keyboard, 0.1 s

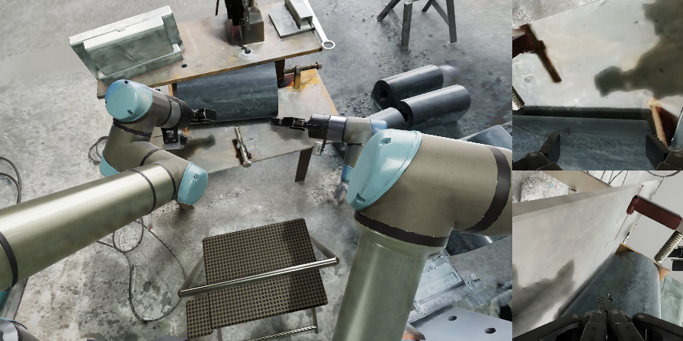R 26 685 520, -93 19 32, -33 -83 -46, 0. L -207 617 482, 16 85 50, -99 16 5, 87. Camera 730, -5 89 45, 100 5 0

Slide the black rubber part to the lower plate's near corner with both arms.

-
